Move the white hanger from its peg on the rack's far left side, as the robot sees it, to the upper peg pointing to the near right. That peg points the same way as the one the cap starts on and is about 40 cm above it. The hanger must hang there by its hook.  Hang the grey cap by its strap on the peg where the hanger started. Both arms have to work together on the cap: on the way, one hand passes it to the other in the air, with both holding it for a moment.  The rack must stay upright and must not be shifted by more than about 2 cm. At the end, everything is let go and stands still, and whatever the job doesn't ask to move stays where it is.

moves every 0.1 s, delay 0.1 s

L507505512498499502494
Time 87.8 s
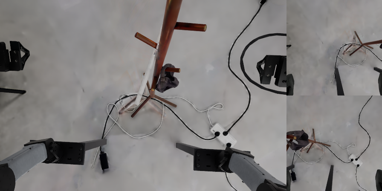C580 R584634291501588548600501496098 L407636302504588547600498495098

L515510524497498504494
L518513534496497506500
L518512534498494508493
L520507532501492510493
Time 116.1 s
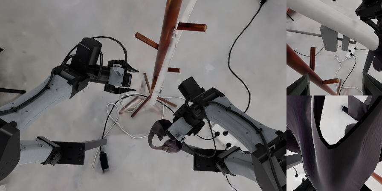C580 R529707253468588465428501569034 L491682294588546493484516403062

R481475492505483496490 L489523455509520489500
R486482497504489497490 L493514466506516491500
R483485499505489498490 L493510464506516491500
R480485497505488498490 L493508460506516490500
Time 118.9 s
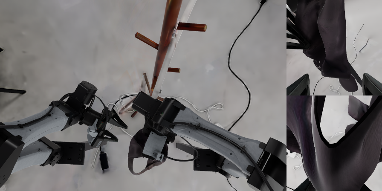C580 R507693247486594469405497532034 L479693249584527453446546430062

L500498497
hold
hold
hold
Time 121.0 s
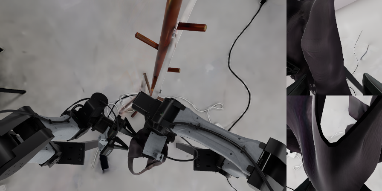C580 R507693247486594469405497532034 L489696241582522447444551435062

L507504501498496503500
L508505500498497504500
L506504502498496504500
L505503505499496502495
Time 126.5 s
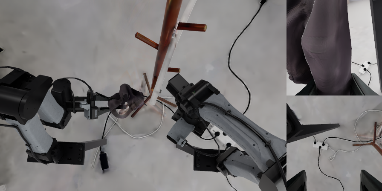C580 R537693255504595470421521558063 L470703279598517504498534406035

R502501499 L492496534493484501500
R501501499 L493492537493481501500
L493484542495479501500
L493479546495475500500
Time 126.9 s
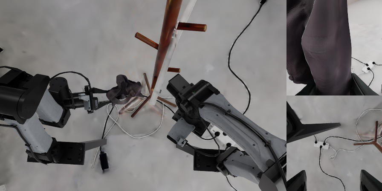C580 R538693255505595470422522558063 L468702288596520519513526404035

L493478547495473499500
L493479545494472497500
L494477544494472496500
L494476543494471495500
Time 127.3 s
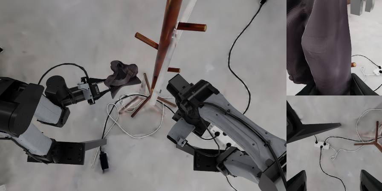C580 R538693255505595470422523558063 L467697297590522537533520408035

L494475543495471494500
L494475543495470493500
L495475544495470493500
L499473545495470493500
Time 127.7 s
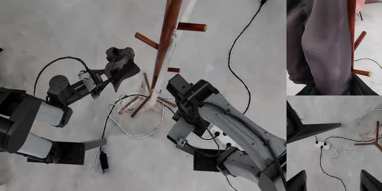C580 R538693255505595470422523558063 L467693306580523556555510417035

L502472545497471493500
L500474538500476494500
L501477533501480496500
L503481528501483497500
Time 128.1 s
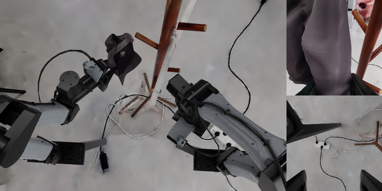C580 R538693255505595470422523558063 L470690314567526569571502430035

L507479525503486498500
L507478523504488498500
L505481520503489498500
L504481519503490498500
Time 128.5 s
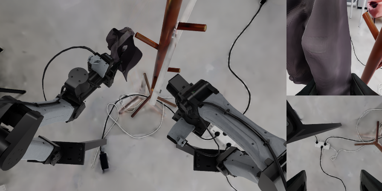C580 R538693255505595469422523558063 L473688318560528574578500437035

L504482518503491498500
L504482517504492498500
L505482516504493498500
L504485515503494499500
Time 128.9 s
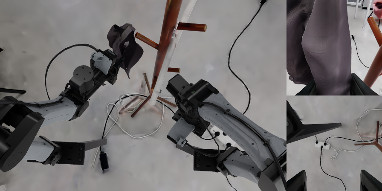C580 R538693255505595469422523558063 L475687321556529577581500441035

L502487513503495499500
L501487511504495499500
L500488510504496499500
L501489509503496499500
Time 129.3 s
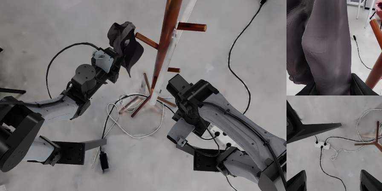C580 R538693255505595469422523558063 L476686322555529578582499443035

L501488509503497499500
L500491508503497499500
L500494505
L500497502
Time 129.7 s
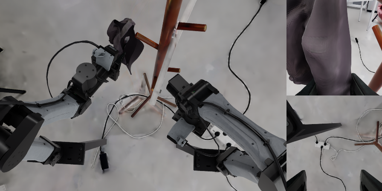C580 R538693255505595469422523558063 L476684324553527581584500445035

L500498501
hold
hold
L505501495
L510502490
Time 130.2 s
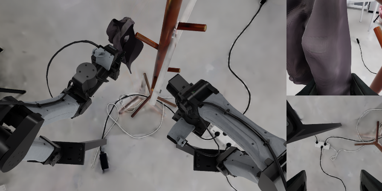C580 R538693255505595469422523558063 L476683324553526581584500446035

L515508487
L516514487
L516521489498499502500
L517523490497498502500
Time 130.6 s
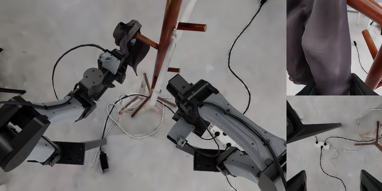C580 R538693255505595469422523558063 L483685320555524580582500443035

L517521491498498502500
L518517493
L516515495
L513517496499497500500
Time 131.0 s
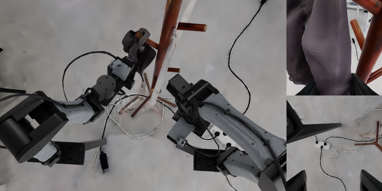C580 R538693255505595469422523558063 L491690316555525580582501443035

L509517497499497501500
L505518498
L504517498
L504517498
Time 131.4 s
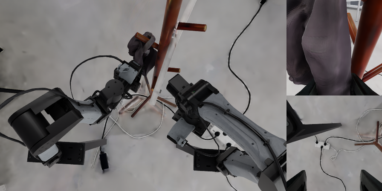C580 R538693255505595469422523558063 L494694315554525580583501444035

L502513498
L499508499
L498504500500499500529
L498503500500499500529
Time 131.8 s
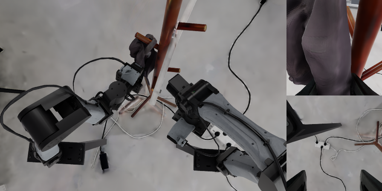C580 R538693255505595469422523558063 L495697315553525581583501445041

L498506499499500501516
L497509498498500502500
L497509497498500502500
L497507498
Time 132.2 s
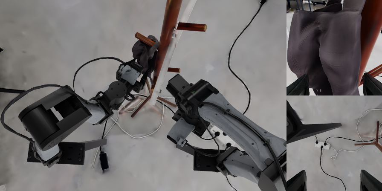C580 R538693255505595469422523558063 L495696315553524581584501445063

L498505498
L498504498
L498504498
L498504498
L492500489
L487497480
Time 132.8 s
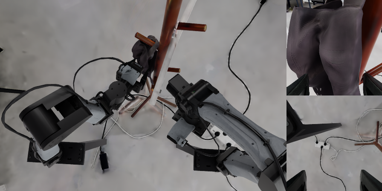C580 R538693255505595469422523558063 L495698314553526581584501445063

L484491473
L486478474502500497500
L489477481503499496500
L490479485503498496500
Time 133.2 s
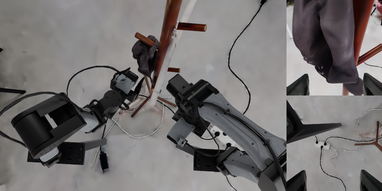C580 R538693255505595469422523558063 L489698305553529580583502444063

L490483487503498497500
L491484488503499497500
L492484491503499497500
L494485492502499497500
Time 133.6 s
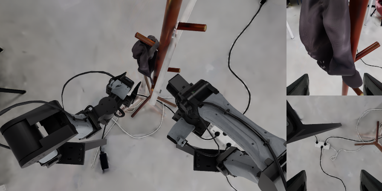C580 R538693255505595469422523558063 L486697301553529580583503444063

L495485493502499497500
L495487493502499497500
L495489493502499498500
L495489493
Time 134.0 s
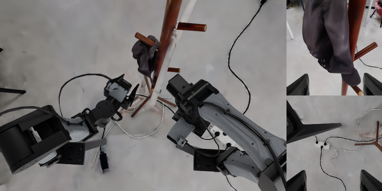C580 R538693255505595469422523558063 L485695299553528580583502445063

L496489496502499498500
L497490498502499497500
L498492499
L499492499
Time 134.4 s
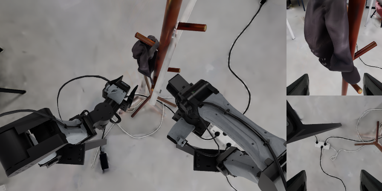C580 R538693255505595469422523558063 L484694297552528580583502445063

L500491499
L500491500
L500492500
L500494500
L499497500
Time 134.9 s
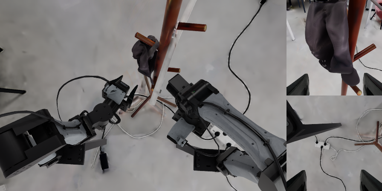C580 R538693255505595470422523558063 L484693297552526581584501445063

hold
hold
hold
hold
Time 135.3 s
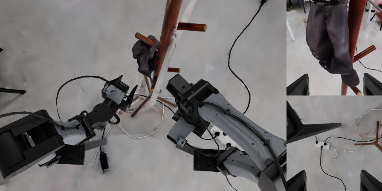C580 R538693255505595470422523558063 L484692297553526581584501445063

hold
hold
hold
hold
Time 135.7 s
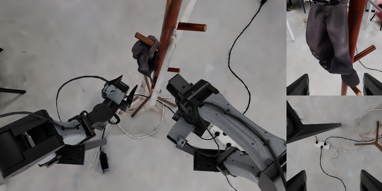C580 R538693255505595470422523558063 L484692297553526581584501445063

hold
hold
hold
hold
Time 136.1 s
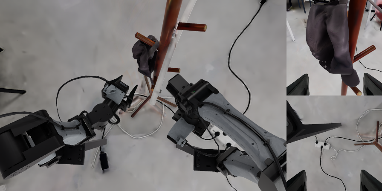C580 R538693255505595470422523558063 L484692297553526581584501445063

hold
hold
hold
hold
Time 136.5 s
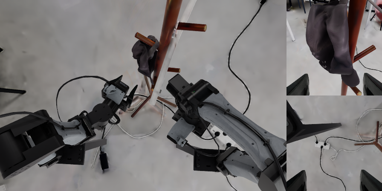C580 R538693255505595470422523558063 L484692297553526581584501445063

done
